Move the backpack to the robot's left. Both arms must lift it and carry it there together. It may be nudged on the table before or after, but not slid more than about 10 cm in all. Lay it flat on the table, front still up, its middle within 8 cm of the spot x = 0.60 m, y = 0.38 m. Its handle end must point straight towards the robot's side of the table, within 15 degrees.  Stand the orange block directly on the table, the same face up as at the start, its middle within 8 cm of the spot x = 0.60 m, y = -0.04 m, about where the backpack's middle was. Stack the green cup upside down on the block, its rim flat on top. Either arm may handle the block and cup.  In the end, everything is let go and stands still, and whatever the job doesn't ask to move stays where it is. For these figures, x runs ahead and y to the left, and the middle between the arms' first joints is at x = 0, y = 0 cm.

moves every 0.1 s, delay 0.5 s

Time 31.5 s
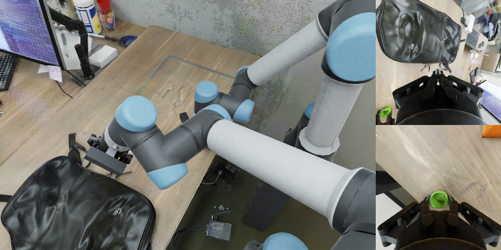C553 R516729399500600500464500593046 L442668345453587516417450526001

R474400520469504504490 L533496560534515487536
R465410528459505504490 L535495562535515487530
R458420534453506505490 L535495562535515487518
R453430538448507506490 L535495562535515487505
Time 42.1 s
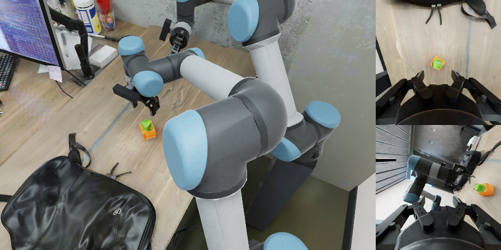C553 R486663447479500402467594507077 L460697414500600499414501552076

hold
hold
hold
hold
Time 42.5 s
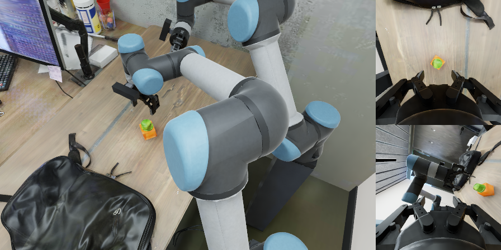C553 R486663447479500402467594507077 L460695414500600499414501552076

hold
hold
hold
hold
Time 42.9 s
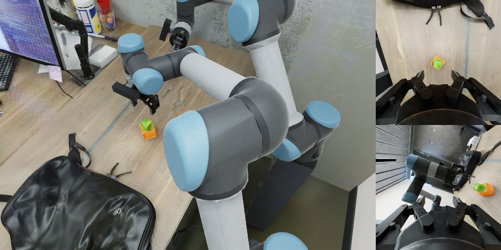C553 R486663447479500402467594507077 L460695414500600499414501552076

hold
hold
hold
hold
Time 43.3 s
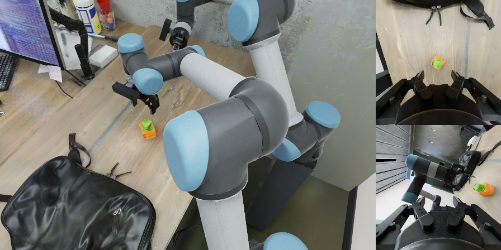C553 R486663447479500402467594507077 L460695414500600500414501552076

done
